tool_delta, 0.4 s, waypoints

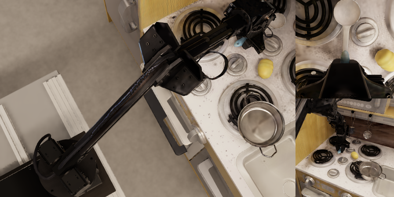R 218 888 343, 6 100 4, 52 0 -85, 16. Camera 923, 0 97 23, 100 0 0

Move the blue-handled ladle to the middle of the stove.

R499503518500500501493
